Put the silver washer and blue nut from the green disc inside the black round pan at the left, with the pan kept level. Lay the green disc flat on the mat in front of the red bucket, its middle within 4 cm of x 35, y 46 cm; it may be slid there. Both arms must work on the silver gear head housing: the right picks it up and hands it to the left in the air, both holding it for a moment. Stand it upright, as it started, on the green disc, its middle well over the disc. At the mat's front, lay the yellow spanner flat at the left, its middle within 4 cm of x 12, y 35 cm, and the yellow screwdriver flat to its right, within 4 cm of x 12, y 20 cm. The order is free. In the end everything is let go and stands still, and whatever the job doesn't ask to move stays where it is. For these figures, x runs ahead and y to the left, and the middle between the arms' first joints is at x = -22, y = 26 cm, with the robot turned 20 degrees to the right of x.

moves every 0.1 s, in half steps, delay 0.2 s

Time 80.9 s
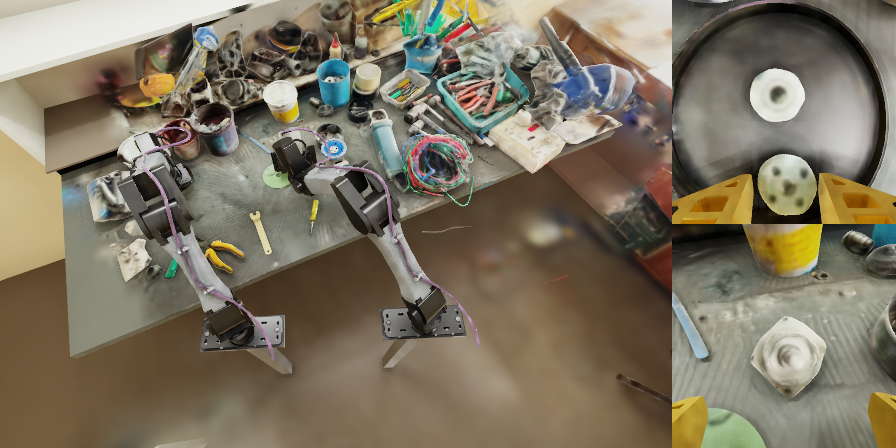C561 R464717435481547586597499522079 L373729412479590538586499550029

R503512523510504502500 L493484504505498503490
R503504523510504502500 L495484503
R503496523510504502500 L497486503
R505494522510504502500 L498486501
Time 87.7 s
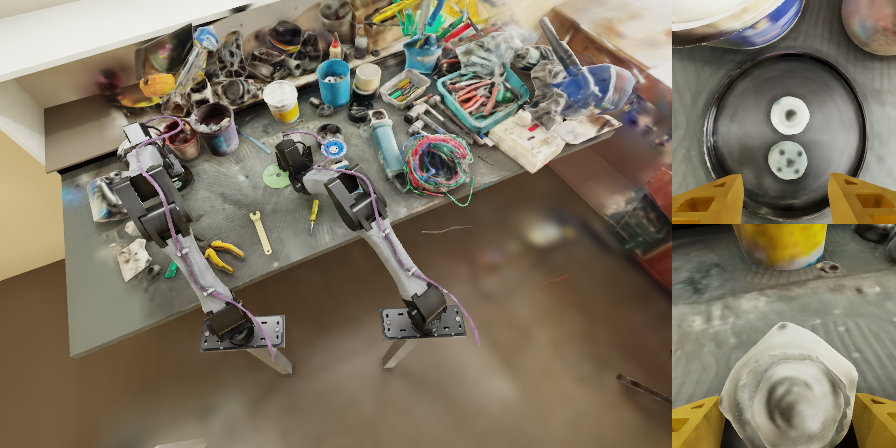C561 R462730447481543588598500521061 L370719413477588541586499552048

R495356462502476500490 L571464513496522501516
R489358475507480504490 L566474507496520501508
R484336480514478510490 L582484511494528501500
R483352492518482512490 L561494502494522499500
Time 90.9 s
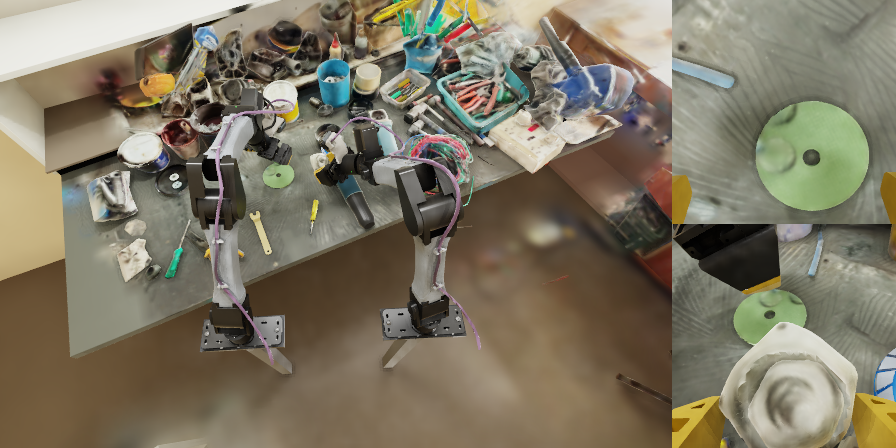C561 R487707412420549535544507590061 L449713429511594532591504459093

R495424478516484512490 L537552484487512495500
R495426478516486512490 L537552484487512495500
R494426480516486512490 L539554484489512495500
R494426480516486512490 L538558486489512495500
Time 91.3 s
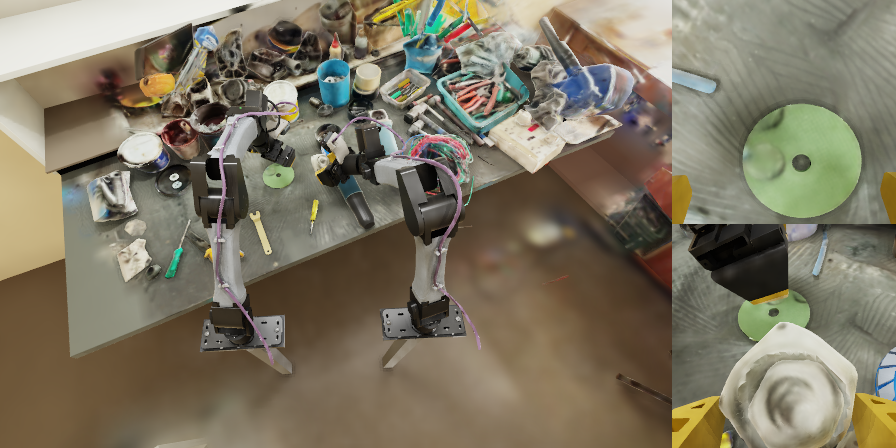C561 R487707411420549534542507590061 L451715428512594531590503457093

R496430483516488512490 L536558486489512495500
R495446486512490509490 L532556485489510495500
R496470491507494506490 L528554484489510495500
R497492497 L528550484489510495500
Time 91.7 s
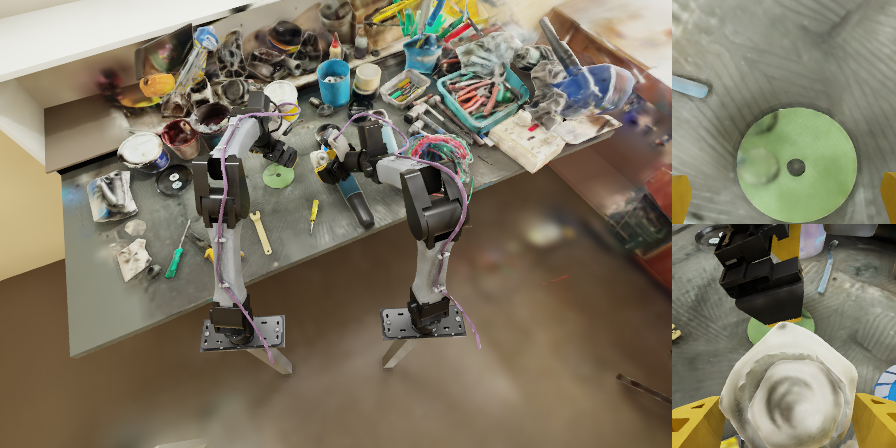C561 R487700410417544533538504592061 L453716428512594530590503456093

R500504500 L528552484489510495500
R500506502 L529552482489510495500
R501504504 L526546484489508495500
R501502504 L517528488493506496500
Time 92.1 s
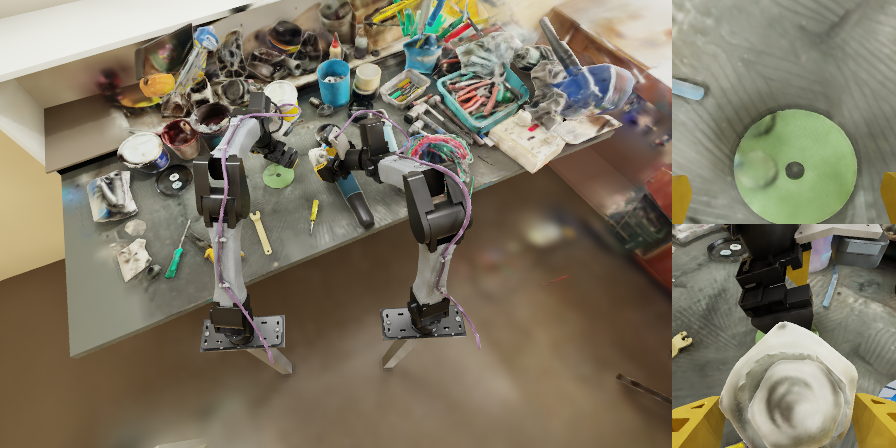C561 R487697409415542532536503593061 L454718428513595529589502455093

R501502504 L509508498
R501502504 L500496502
R501502504 L498494501
R501502504 L498494501
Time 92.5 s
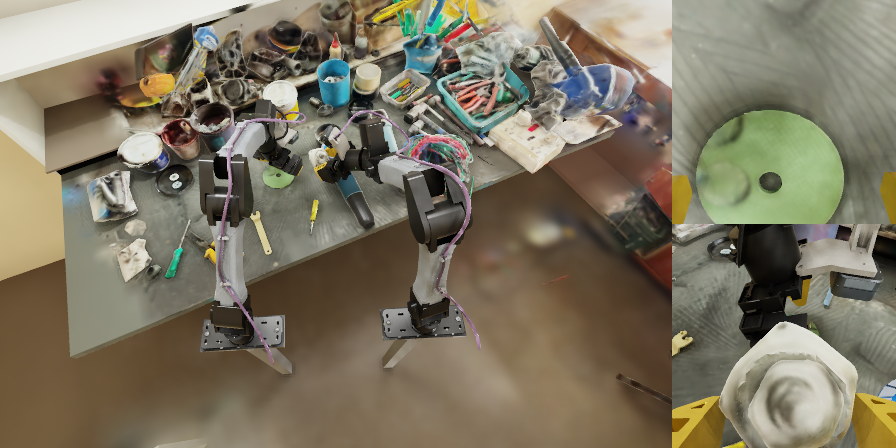C561 R487697408415542532536503593061 L457723426515596525588498452093

R501502504 L496494501
R501502504 L496494501
R499502504 L496496501
R499502504 L498496501
L498496501
L498496501
R500504502 L498496501
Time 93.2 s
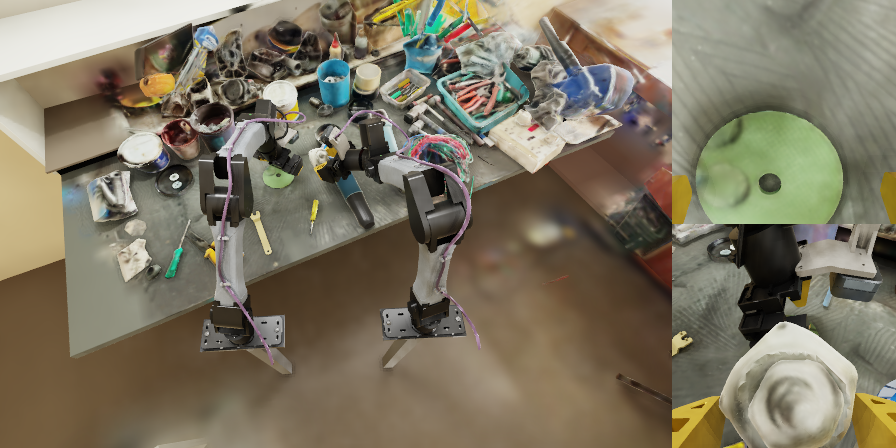C561 R487697409415542532536502593061 L457723426516596525588498452093

L500498518
R500504502 L500502535
R500504502 L501510539
R500504502 L500528525
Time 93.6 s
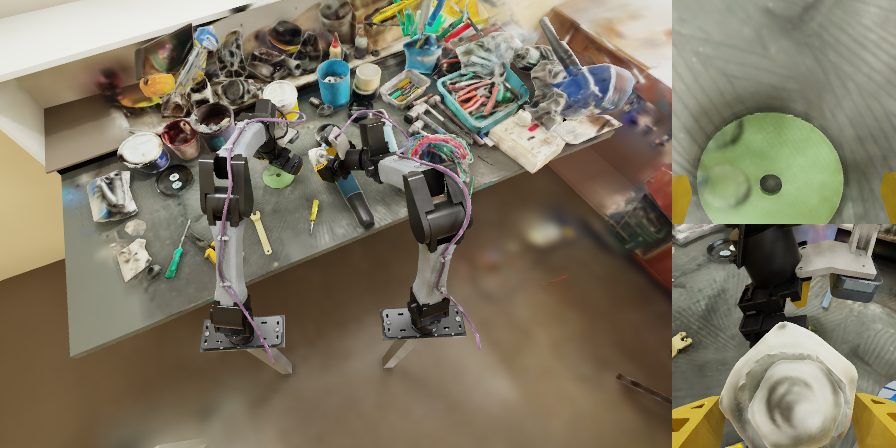C561 R487697409415541532536502593061 L457723428516595526588499452093

L500538502490500500500
L499538496492500500500
L499534494494500501500
L499530494
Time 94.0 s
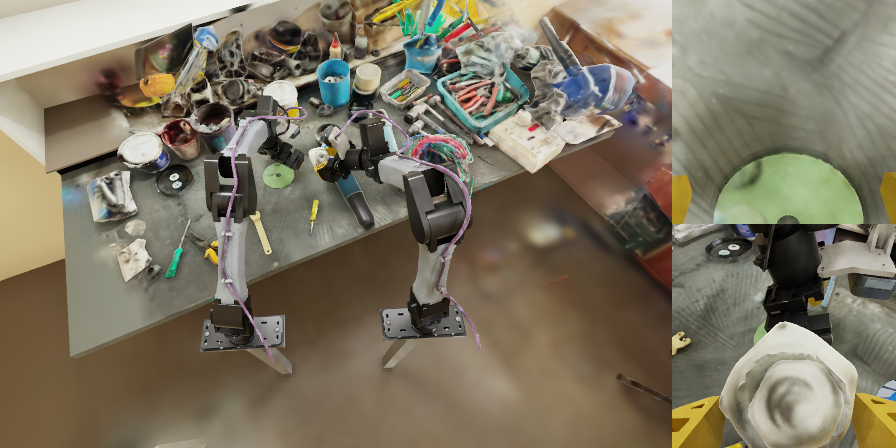C561 R487697409415542532536502593061 L457725433516595528588500452093

L499532494
L499536494
L499536496
L499536496
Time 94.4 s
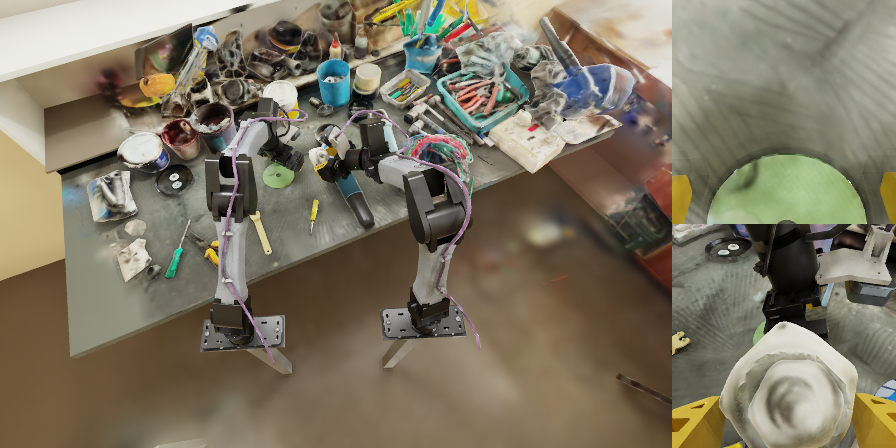C561 R487697409415542532537502593061 L457727433516595527588499452093

L500536498
L501536496
L499534496
L499532496
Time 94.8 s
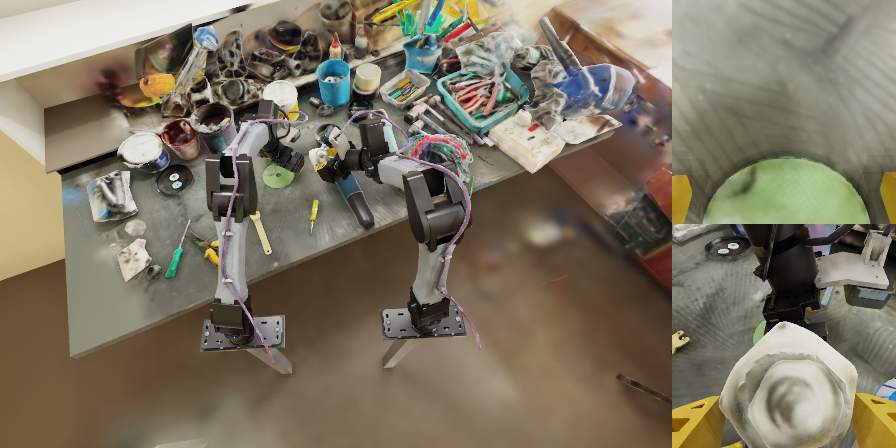C561 R487697409415542532537502593061 L457728433516595527588499452093

L499530496
L501528496
L501528494
L499526494
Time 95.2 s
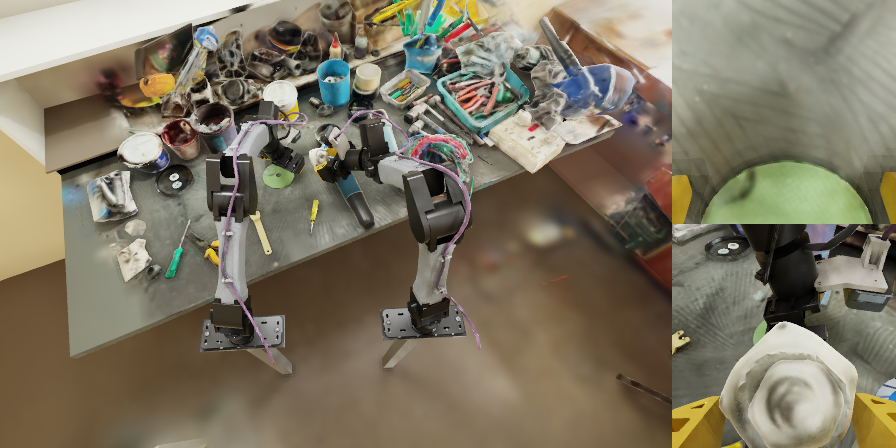C561 R487697409415542532537502593061 L457729433516595527588499452093

L499526494
L499522496
L501514496
L500506498
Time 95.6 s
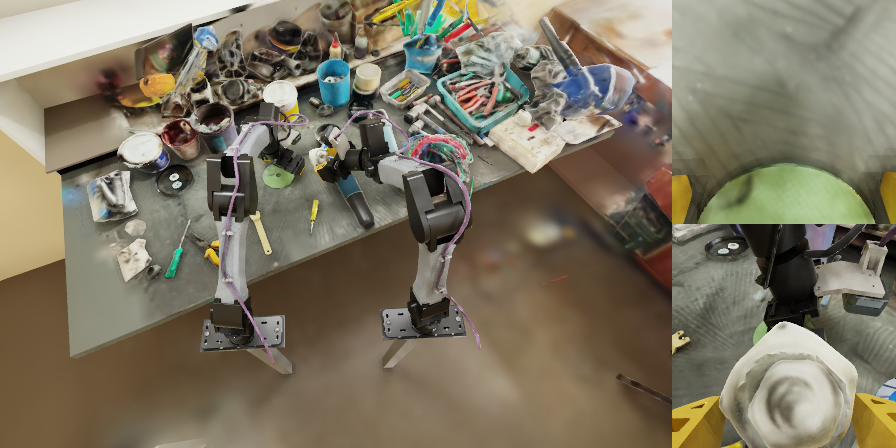C561 R487697409415542532537502593061 L457732433516595526588499452093

L500506498
L499506498
L499506498
L499506496
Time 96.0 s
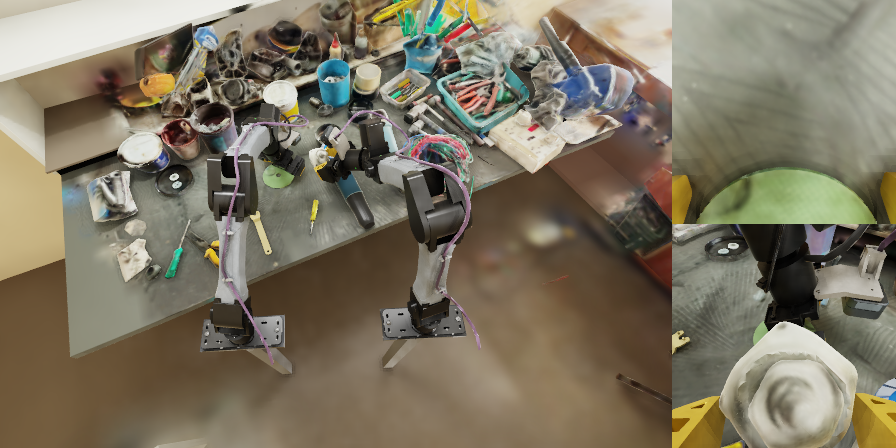C561 R487697409415542532537502593061 L457732433516595526587499452093

L501506496
L501504496
L499506496
L499504498
L499506496
L501504496
L498504491
L495502486
L491502479498502500500
L488500474496506499500
L478500470494512501500
L470500468493518503500
L463500467491520502500
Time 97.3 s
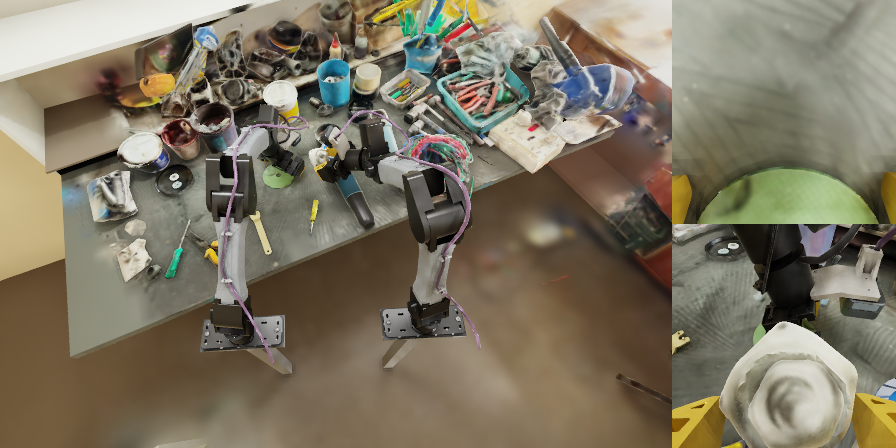C561 R487697409415542532537502593061 L457732433517594529586500450093

L455500465491518502500
L447500463491514504500
L442500460488512505500
L435500460488510507500
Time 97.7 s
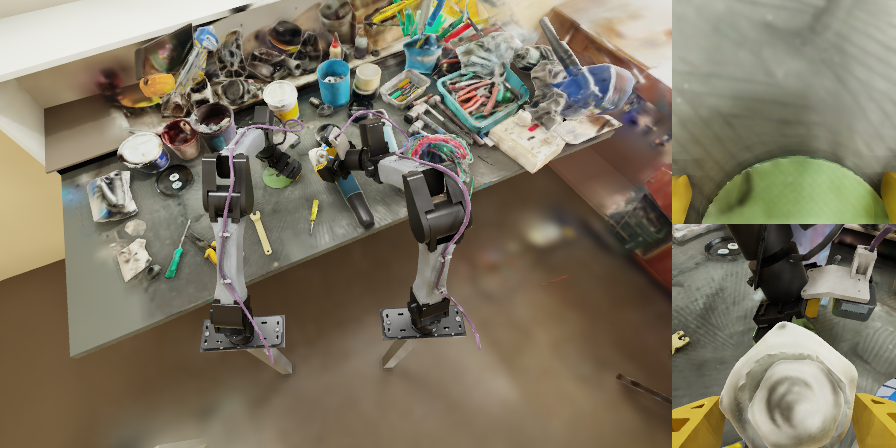C561 R487697409415542532537502593061 L456732431522593528580499440093

L430500459488508507500
L428500456486506509500
L426500456485504511500
L427500454485502511500
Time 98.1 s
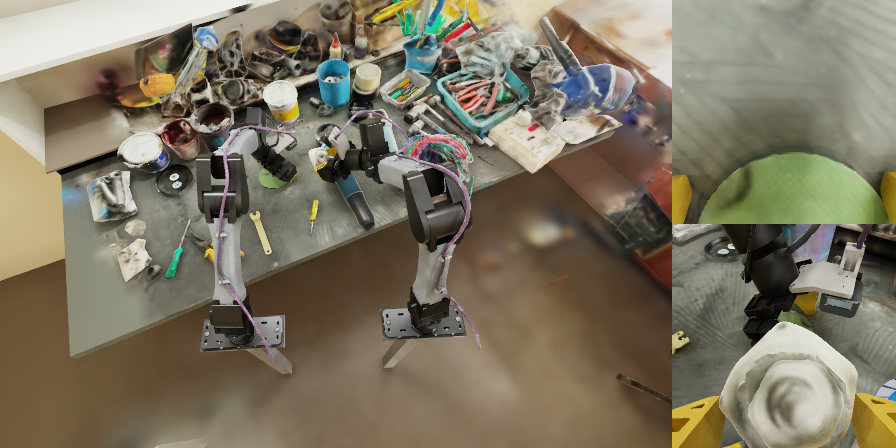C561 R487697409415542532537502593061 L453732430527592528574499432093

L429500452485502511500
L429500452483502510500
L427500452483500512500
L425500452483500512500
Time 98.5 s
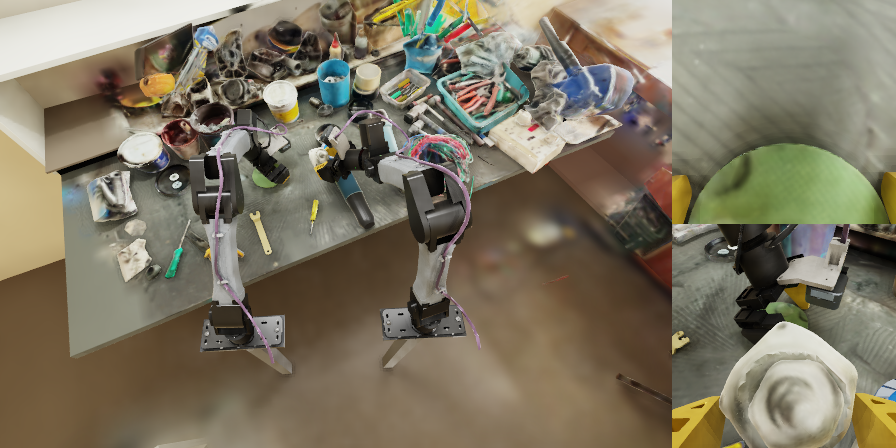C561 R487697409415542532537502593061 L448732429528592527570500428093

L426500450483500512500
L426500450483500512500
L426500450482500514500
L424500447482498514500
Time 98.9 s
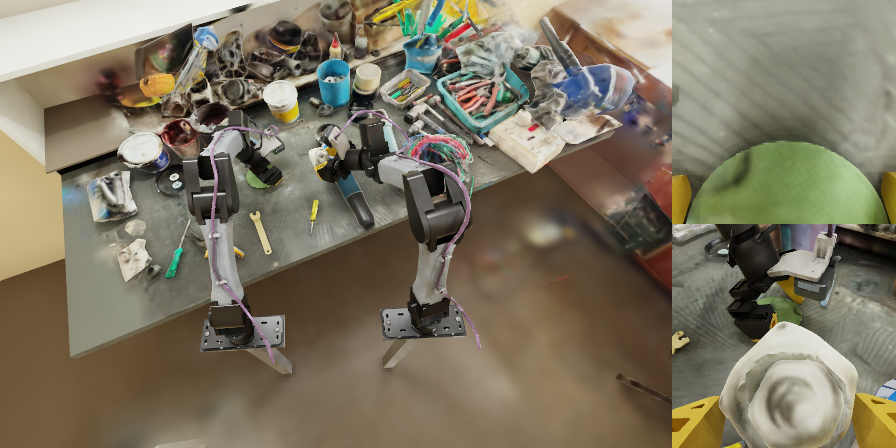C561 R487697409415542532537502593061 L444732428530592527567500426093

L424500447482498514500
L424500447482498514500
L422500447480496516500
L418500446480496516500
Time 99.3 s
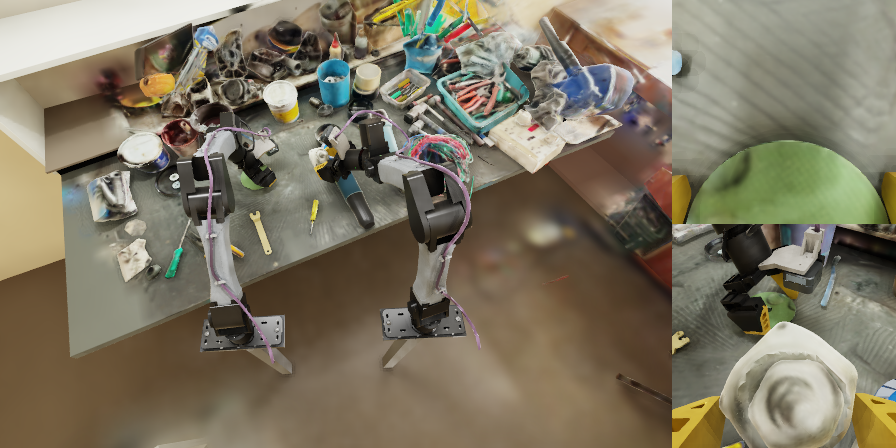C561 R487697409415542532537502593061 L439732427532591526564500423093

L420500446480496516500
L422500447482496516500
L424500447482496516500
L424500449482496516500
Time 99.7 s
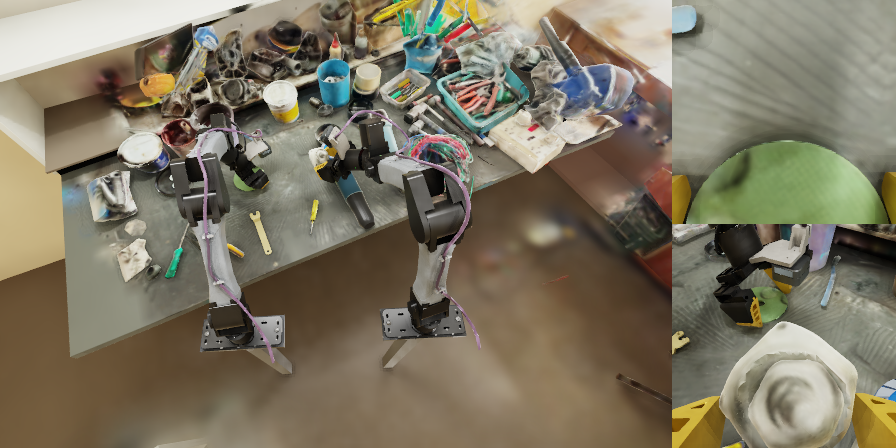C561 R487697409415542532537502593061 L434732425532591526563500422094

L422500449482496516500
L420500448482496516500
L420500448482496516500
L423500451482496516500
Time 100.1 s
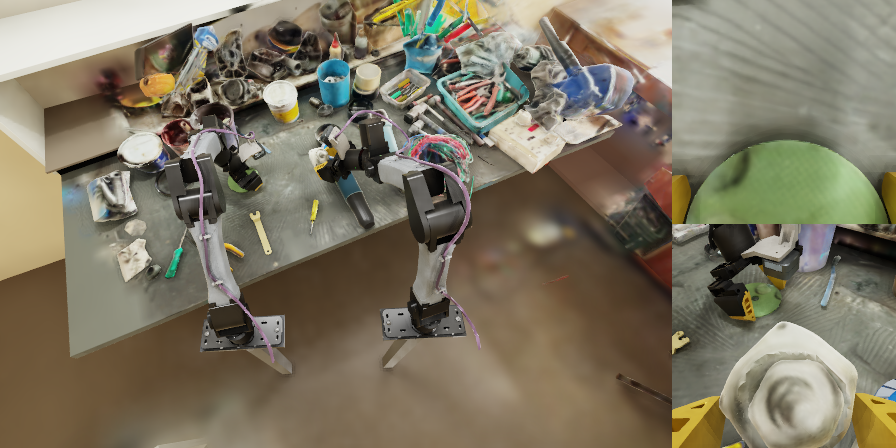C561 R487697409415542532537502593061 L429732424533591525562500421094

L425500452482496516500
L421500451482496516500
L417500452482496516500
L417500452482494516500
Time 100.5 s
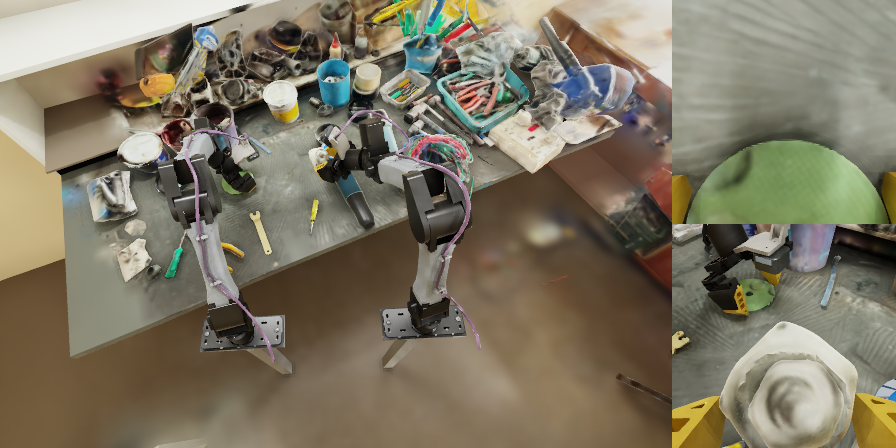C561 R487697409415542532537502593061 L425732422533591525561500421094

L422500455482494516500
L428500458484496515500
L429500461484496515500
L438500465485496513500
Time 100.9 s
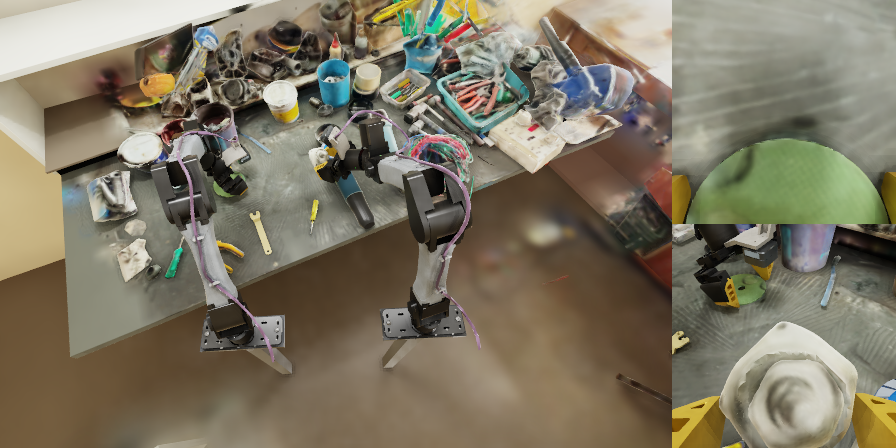C561 R487697409415542532537502593061 L418732419532592524561500421094

L440500467485496513500
L442498468485496513500
L444498468485496513500
L442498468485494513500
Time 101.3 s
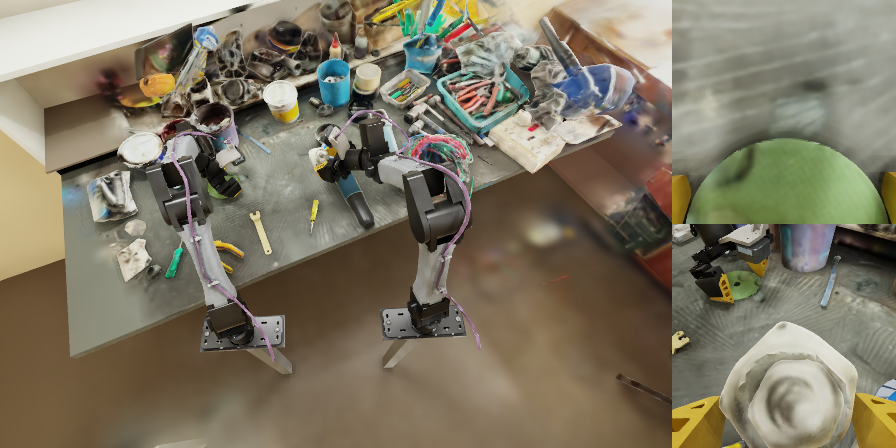C561 R487697409415542532537502593061 L414732418531592523560500420094

L442500468487494511500
L442500468487494511500
L445498471487494511500
L449500472487494511500
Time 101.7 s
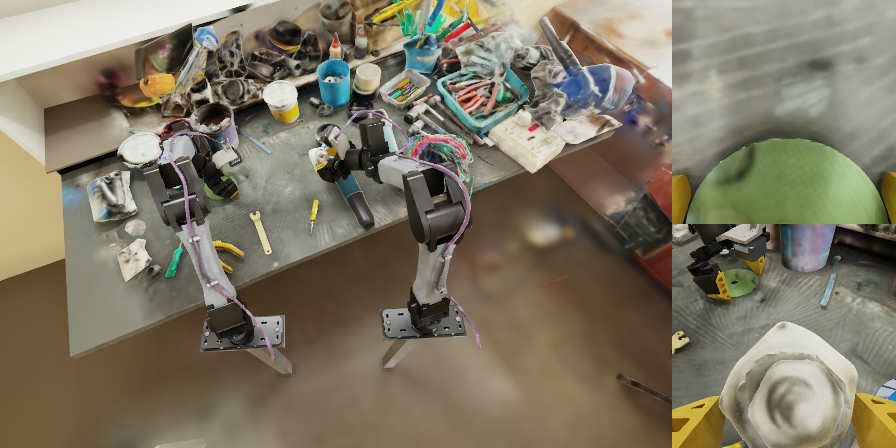C561 R487697409415542532537502593061 L411732417531592523560500420094

L455498473487494511500
L458498476487494511500
L459498474487494511500
L459498474487494511500
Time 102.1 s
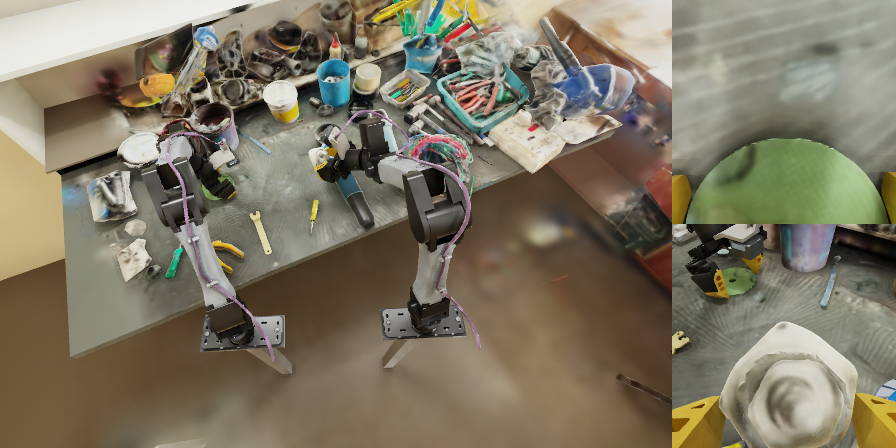C561 R487697409415542532537502593061 L410732417531592523560500420094

L461498474487494511500
L464500477488494509500
L479500483490496508500
L493500488493498504500
L504498493
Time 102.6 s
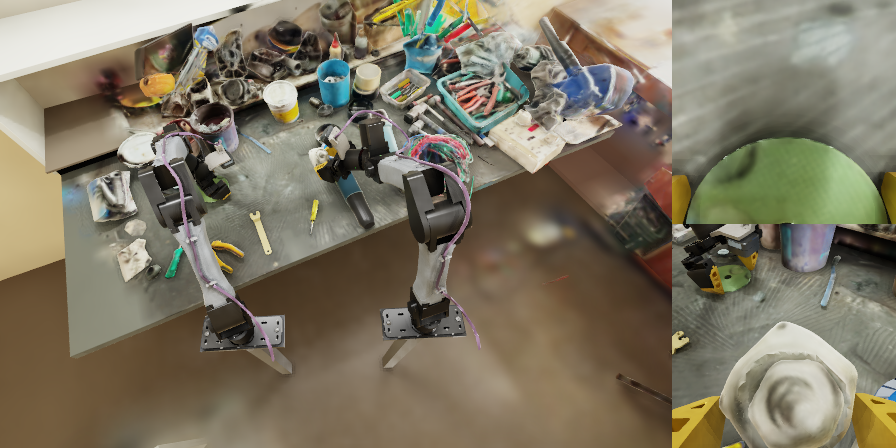C561 R487697409415542532537502593061 L405732415527594521562499421094

L507498496
L507498496
L509498498
L509500498
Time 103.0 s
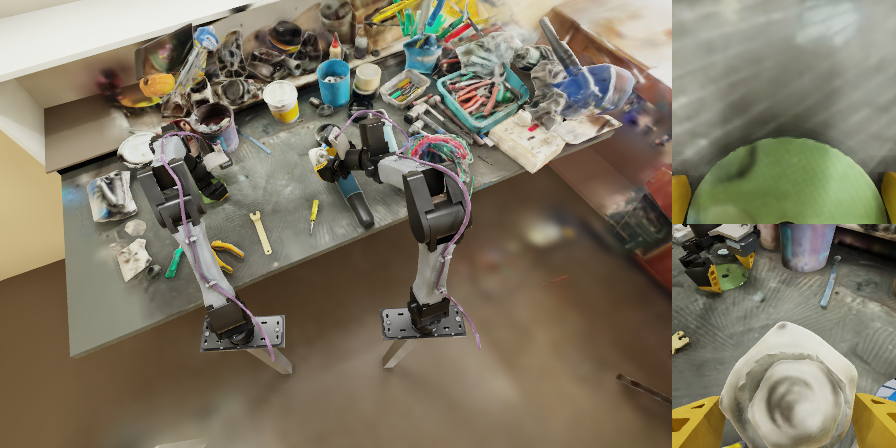C561 R487697409415542532537502593061 L404732414525595519562499422094

L509500498
L509500498
L509500498
L507500497
L507500497
L505500497
L505500497
L503500497
L503500497
L503500497
L503500497
L503500497
L503500497
L503500497
L503500497
R482502496500492500490 L511496505
R465504494500484500490 L520494513
R440506492500472500490 L525478518
R416510480500460500490 L527462523
R428510473498464501490 L524462528
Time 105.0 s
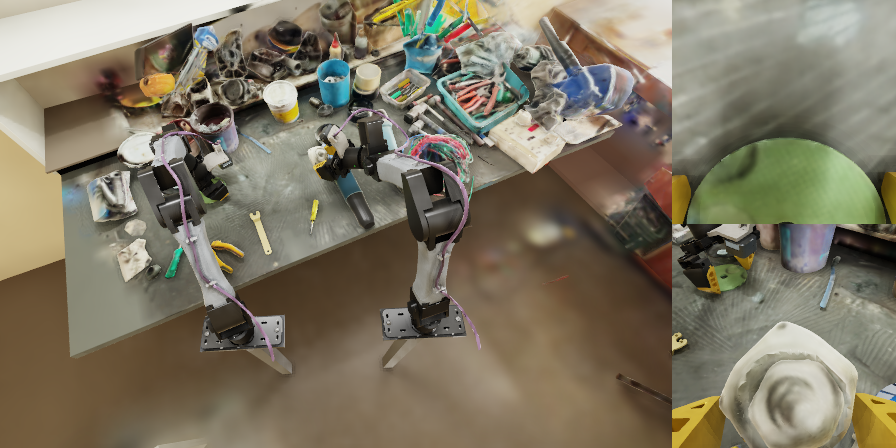C561 R485697411415542531535502594061 L404732413525595518563498423094

R430512467498462501490 L515436541512504501485
R432514467496460501490 L508416545516504502485
R434512474498462501490 L503410550520504503492
R432514467498460501490 L515404541523510497500
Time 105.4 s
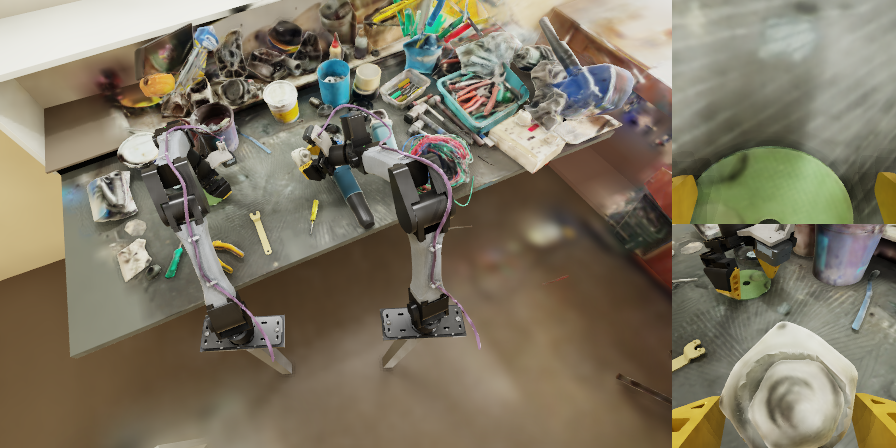C561 R474698410411542517520501598061 L408728411526596510564491424083

R433516462494460499490 L529406525523514489500
R433514464494460501490 L536400521526518486500
R427518460494456501490 L553388521537526476500
R424522455492452500490 L565376519546532470500
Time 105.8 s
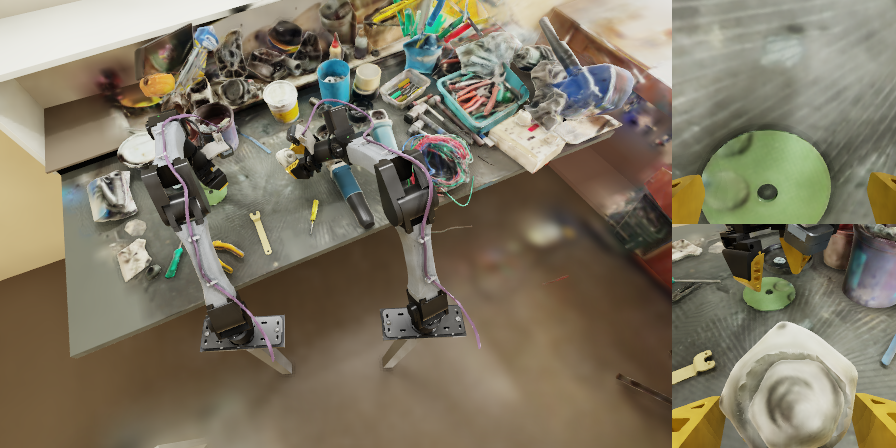C561 R463698410409542503503499600061 L409719411527596508565488425079

R444522458490460498490 L558384524547528474500
R460522453488466497490 L566384518550530471500
R470520452484470496490 L571390513551532465500
R480514462486476499490 L560408514546528470500
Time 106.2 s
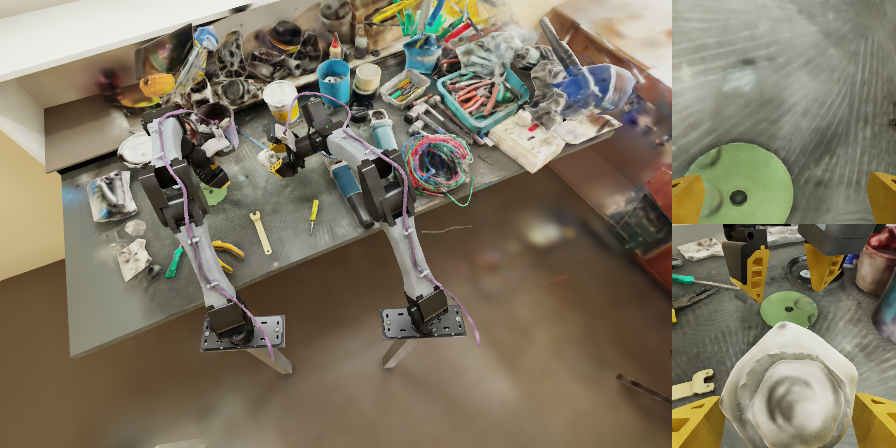C561 R450699409410542488485497599061 L415711408538592509557484419079

R490514465485482501490 L563402513549528466500
R501516461484488498490 L563398513551528467500
R502514466485490501490 L558402514548526470500
R501512469487490501490 L554402515550524473500
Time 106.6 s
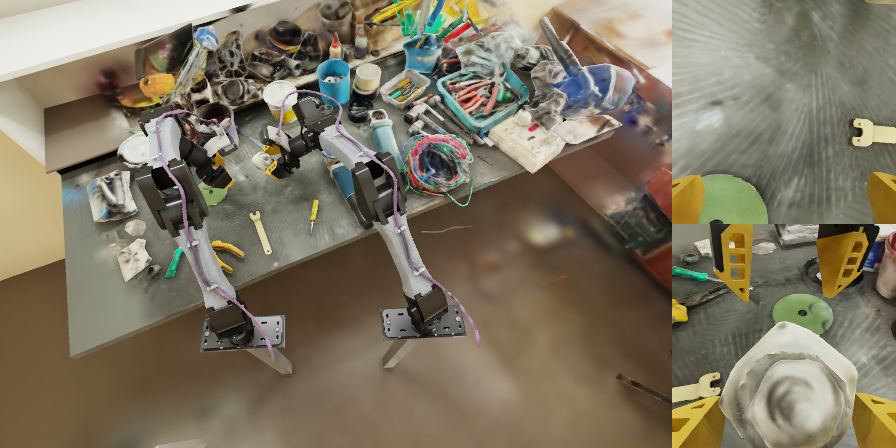C561 R447700408412543481478497597061 L423705404552585510547482414079

R501510471487490501490 L550408514547522474500
R500512473487492501490 L548412513547520476500
R498512481492494500490 L543416516544518478500
R498510489494498501490 L541420518544516480500
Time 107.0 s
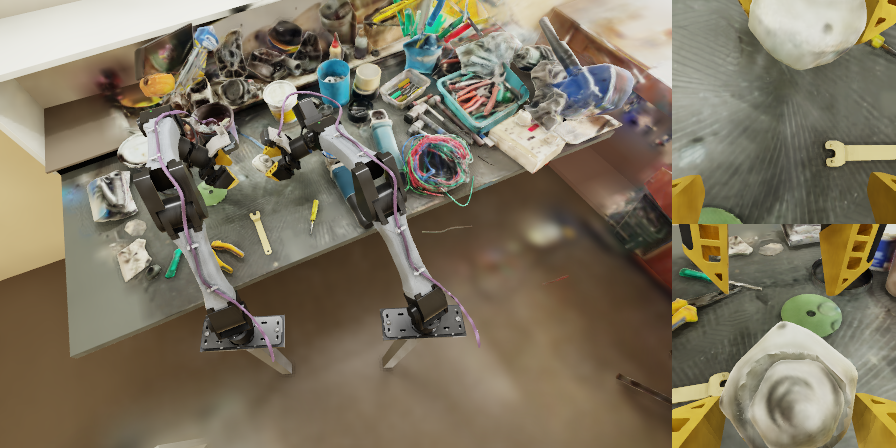C561 R448700406412542478476500597061 L428700401562578511539482410079

R499512494 L532428522541514485500
R502512499 L530430521540512487500
R502508500 L530428521540512487500
R501502504 L532428520542512485500
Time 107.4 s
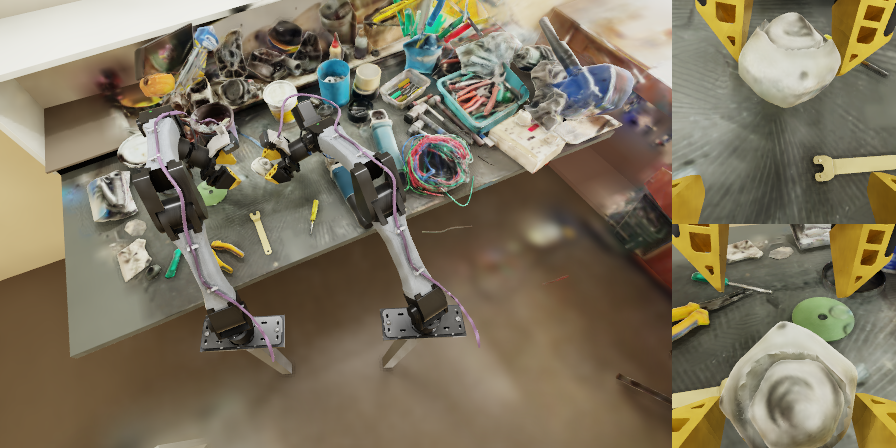C561 R447701403412541475473502596061 L431697400568573511534482408079

R499500504 L533426518541512485500
R499496506 L532428520540512487500
R499496506 L527432523540510489500
R499496506 L526434522537508490500
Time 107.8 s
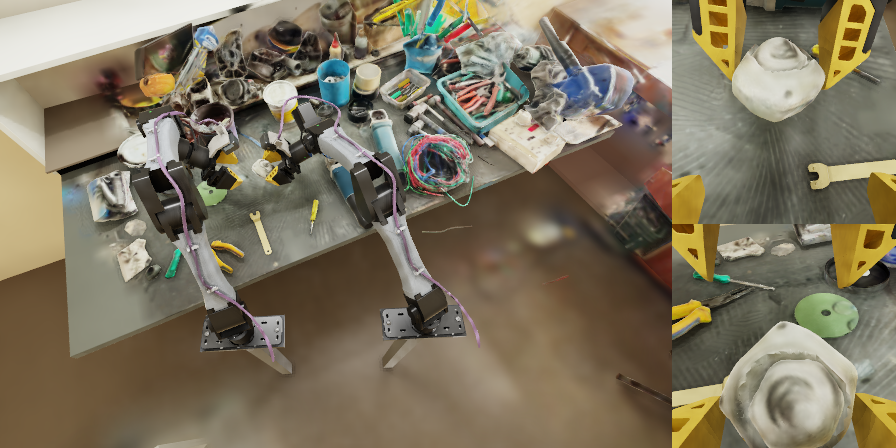C561 R447702403413541474473504596061 L433695399571570511531484406079

R499498504 L522436522535506492500
R499498504 L522438522535506492500
L520438521535506492500
L520440521533506491500
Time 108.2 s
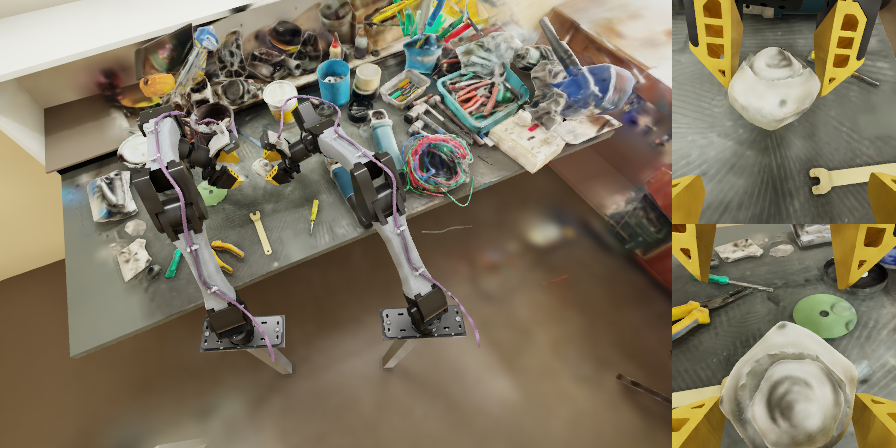C561 R447702403412541475474503596061 L434694399572569511530485406079

L518446521530506493500
L512462519524504495500
L506478518515502495500
L498490516511500498500
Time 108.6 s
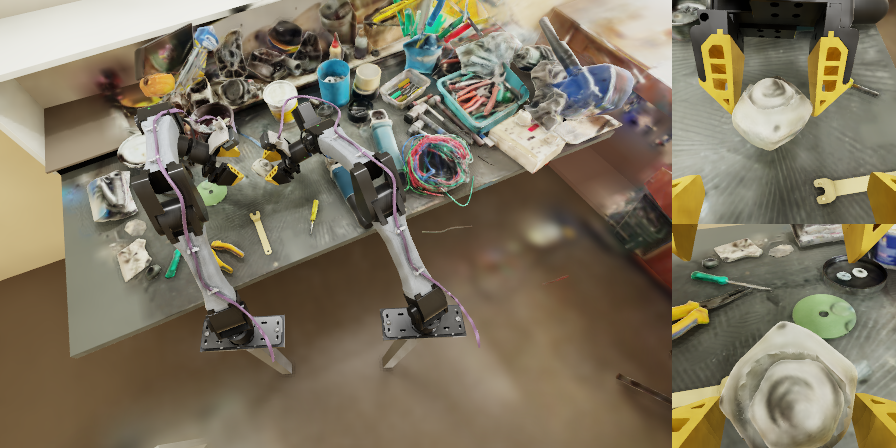C561 R447702403412541475474503596061 L436689400573566516527493404079

L496496516508498500500
L495500511
L494502509
L494504507
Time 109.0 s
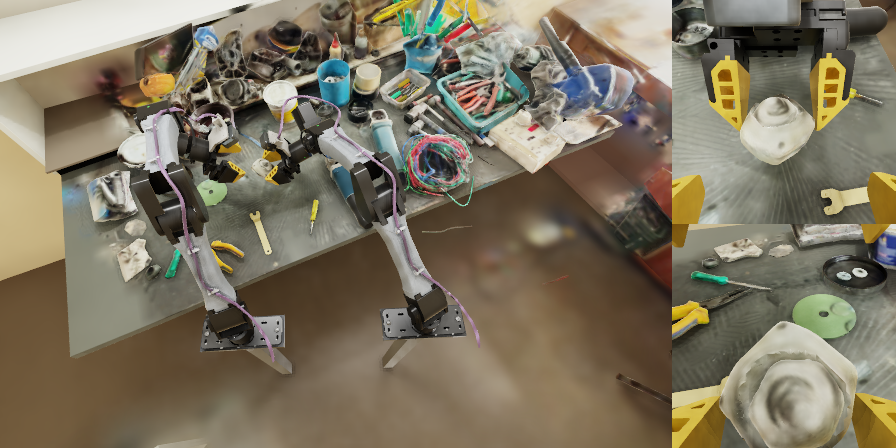C561 R447702403412541475474503596061 L437686401575563518526496404079

L495504503
L496502501
L496502501
L498502500
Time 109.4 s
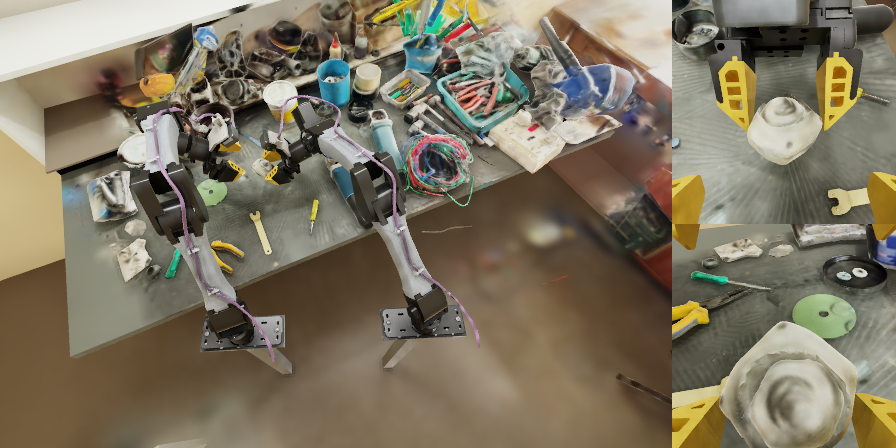C561 R447702403412541475474503596061 L437687402575564519526499404079

hold
hold
hold
hold
L510514502
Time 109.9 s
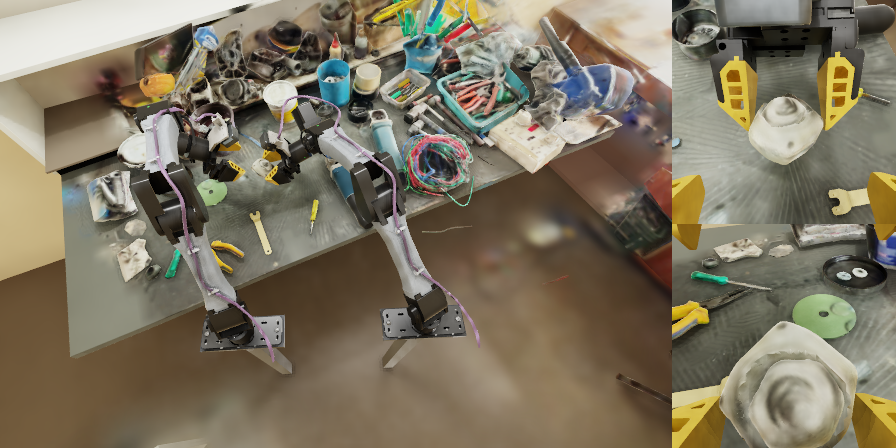C561 R447702403412541475474503596061 L437687402575564520527499404079

L521524505
L532534505
L538536505
L534528506
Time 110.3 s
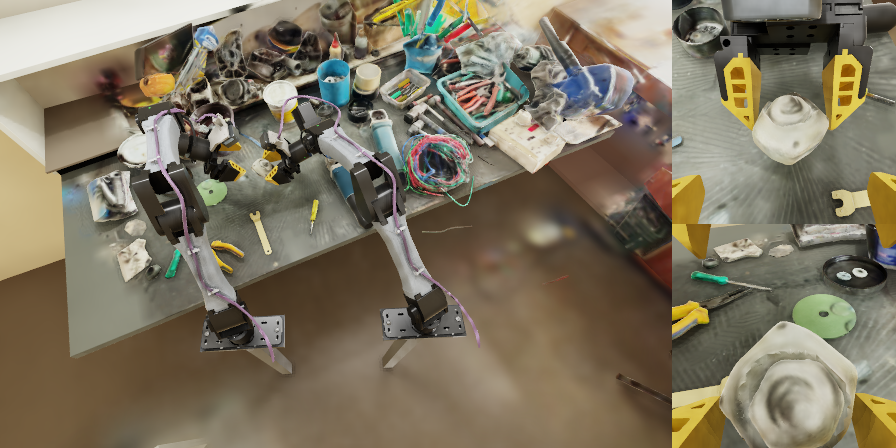C561 R447702403412541475474503596061 L437688403574564520528498404079

L525520506
L522518503
L520516501
L518512500
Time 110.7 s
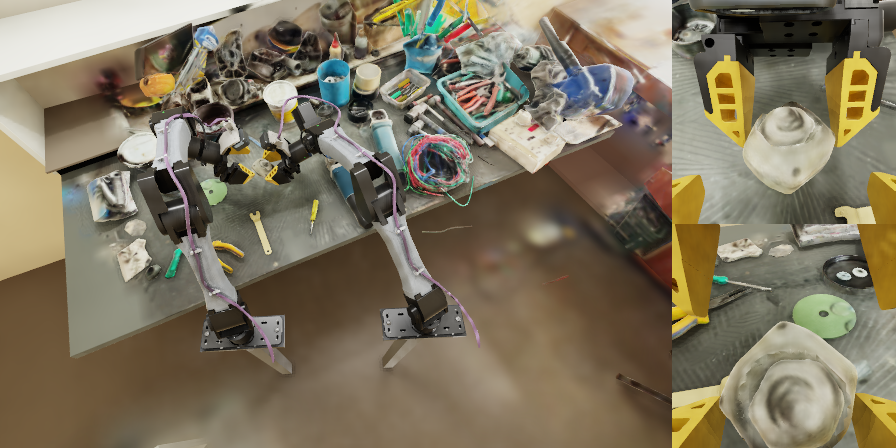C561 R447702403412541475474503596061 L442693404574564520527498404079

L519512498
L521514499
L523516497
L521514497
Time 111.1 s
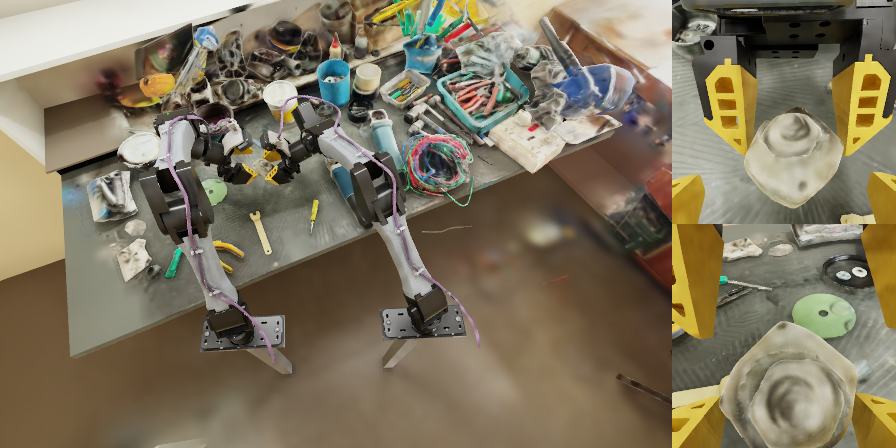C561 R447702403412541475474503596060 L443694405574564520528499404079

L515508495
L510504494
L508502494
L508502492
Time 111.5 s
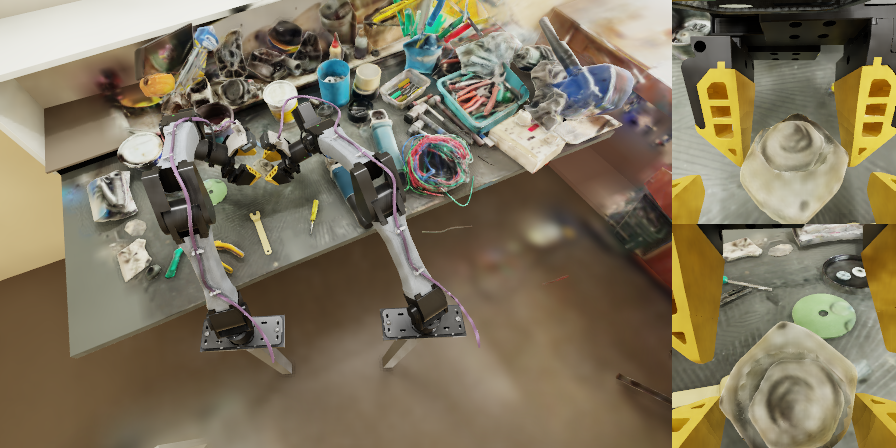C561 R447702403412541475474503596060 L445696405574564520528498404079

L508502492
L508502492
L507502496500502500460
L504502499500502500460
